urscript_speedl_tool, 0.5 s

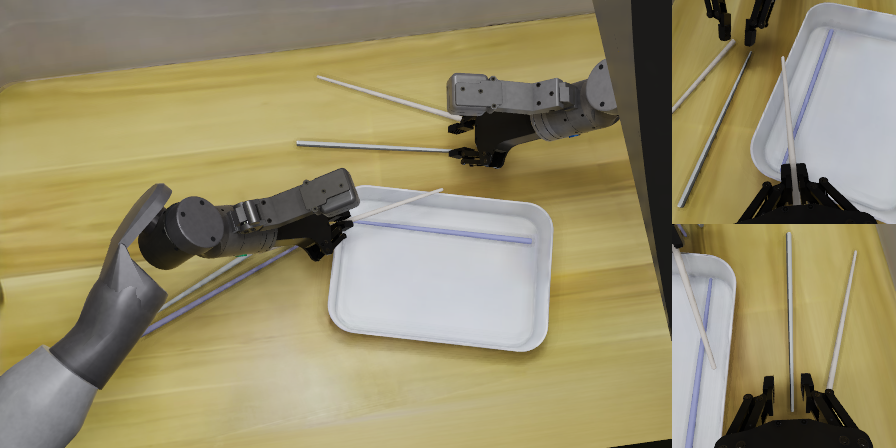R 158 1020 372, -60 80 8, 1 -9 100, 25. L 11 1025 267, 69 69 24, 30 2 -95, 6. Camera 1100, 0 97 25, 100 0 0

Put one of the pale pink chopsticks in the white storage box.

speedl(in_tool([0.027, 0.027, 0.060, 0.05, -0.05, -0.02]), a=5) # right
rq_move(165) # right
speedl(in_tool([0.069, 0.040, 0.071, -0.14, 0.03, 0.25]), a=5) # left
rq_move(255) # left
